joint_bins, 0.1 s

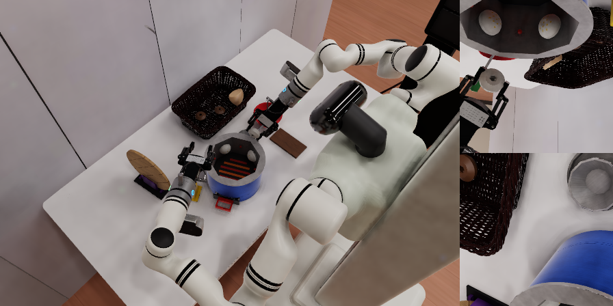R joints 31 90 64 113 60 -66 -57, 328 -36 183, 28 56 -78, -86 -22 -46, 40. L joints 5 -83 -99 -96 60 -66 255, 342 182 316, 47 -83 -31, 87 49 0, 45. Camera -96 540 1202, 36 -39 -85, -74 -68 0

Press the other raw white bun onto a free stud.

137 136 132 121 128 122 150 0 128 128 128 128 128 128 128 185
